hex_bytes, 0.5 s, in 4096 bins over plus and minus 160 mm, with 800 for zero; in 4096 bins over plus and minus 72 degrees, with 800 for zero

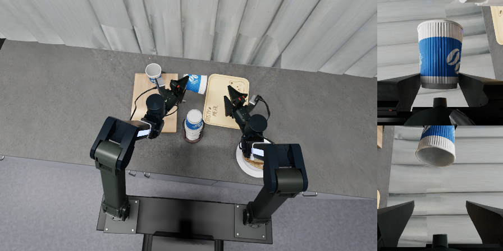R 163 747 394, -44 0 90, 0 -100 0, 83. L -1 747 445, 60 4 80, -10 100 3, 59. Camera 1002, 1 94 33, 100 -1 0

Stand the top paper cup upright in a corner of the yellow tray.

ACF810A9F7FE8027FF00B88284D8C07F57CC7AD503
